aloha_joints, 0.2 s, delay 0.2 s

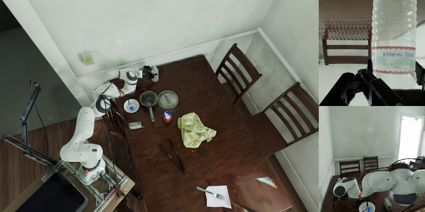R joints 41 84 -52 -51 -32 156 104, 906 180 124, 82 -44 -38, 47 88 -1, 61. Camera 60 -588 1692, 34 29 -89, 64 -76 0
[0.708, 1.459, -0.907, -0.886, -0.560, 2.716, 1.812, 0.69]

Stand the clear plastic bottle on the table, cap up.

[0.714, 1.459, -0.909, -0.896, -0.558, 2.719, 1.814, 1.00]
